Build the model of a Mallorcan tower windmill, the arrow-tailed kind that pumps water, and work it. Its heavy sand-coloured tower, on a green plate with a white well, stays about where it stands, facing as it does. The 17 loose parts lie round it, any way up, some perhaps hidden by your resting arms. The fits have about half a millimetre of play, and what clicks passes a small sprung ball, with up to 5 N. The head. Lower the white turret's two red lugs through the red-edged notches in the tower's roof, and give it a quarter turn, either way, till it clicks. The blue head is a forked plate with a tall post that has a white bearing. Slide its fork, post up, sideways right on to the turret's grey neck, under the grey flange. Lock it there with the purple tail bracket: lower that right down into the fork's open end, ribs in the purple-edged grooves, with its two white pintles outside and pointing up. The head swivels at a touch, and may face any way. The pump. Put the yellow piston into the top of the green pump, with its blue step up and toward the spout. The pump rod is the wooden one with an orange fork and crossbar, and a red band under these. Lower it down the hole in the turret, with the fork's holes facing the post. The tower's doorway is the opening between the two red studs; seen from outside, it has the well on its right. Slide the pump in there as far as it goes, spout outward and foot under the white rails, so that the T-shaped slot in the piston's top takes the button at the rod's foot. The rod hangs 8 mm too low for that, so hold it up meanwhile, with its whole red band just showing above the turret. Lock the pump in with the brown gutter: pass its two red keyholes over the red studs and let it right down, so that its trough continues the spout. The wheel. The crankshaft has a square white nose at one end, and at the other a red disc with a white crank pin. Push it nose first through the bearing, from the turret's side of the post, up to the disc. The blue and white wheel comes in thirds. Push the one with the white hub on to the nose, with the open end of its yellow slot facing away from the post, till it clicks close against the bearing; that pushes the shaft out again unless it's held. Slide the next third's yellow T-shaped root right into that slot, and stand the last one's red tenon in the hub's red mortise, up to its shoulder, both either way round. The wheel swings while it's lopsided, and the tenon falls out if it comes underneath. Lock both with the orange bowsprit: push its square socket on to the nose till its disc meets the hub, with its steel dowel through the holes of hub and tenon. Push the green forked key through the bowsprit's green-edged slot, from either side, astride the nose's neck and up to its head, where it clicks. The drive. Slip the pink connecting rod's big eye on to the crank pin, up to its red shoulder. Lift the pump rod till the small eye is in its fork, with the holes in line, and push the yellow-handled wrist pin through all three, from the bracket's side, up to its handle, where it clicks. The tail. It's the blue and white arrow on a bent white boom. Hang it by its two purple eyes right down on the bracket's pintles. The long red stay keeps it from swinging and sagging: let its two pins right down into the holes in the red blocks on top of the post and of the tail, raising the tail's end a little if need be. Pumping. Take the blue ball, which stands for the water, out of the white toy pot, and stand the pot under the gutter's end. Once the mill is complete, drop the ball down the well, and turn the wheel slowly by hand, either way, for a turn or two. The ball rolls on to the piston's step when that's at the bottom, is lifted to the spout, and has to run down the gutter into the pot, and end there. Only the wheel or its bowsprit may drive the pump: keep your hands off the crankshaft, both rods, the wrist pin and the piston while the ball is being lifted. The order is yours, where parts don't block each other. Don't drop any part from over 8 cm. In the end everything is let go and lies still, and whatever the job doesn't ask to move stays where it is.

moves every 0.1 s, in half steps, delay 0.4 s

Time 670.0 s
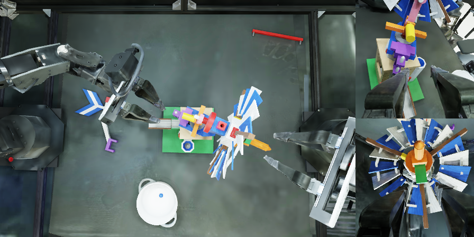C584 R536596249433567531457499410032 L484629263577542453465468412028

L390584487555558521500
L390578498552558521500
L393570508550558520500
L400562516547554520500
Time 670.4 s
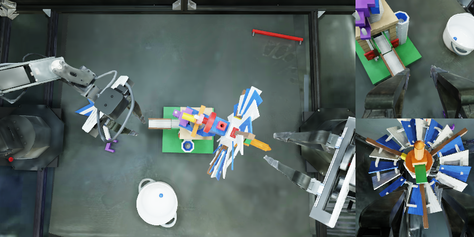C584 R536596249433567531457499410032 L470641258559564451445488418028

L409552521543550519500
L422542523537546518500
L436532524530540516500
L452524518522530513500
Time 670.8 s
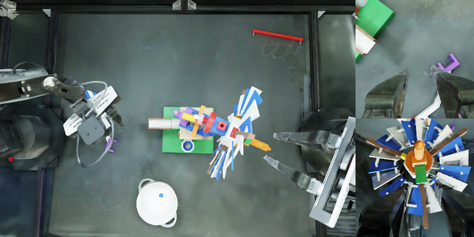C584 R536596249433567531457499410032 L450655258532587462418505443028

L467518510514520509500
L483512504507510505500
L492508499503504503500
L495508497
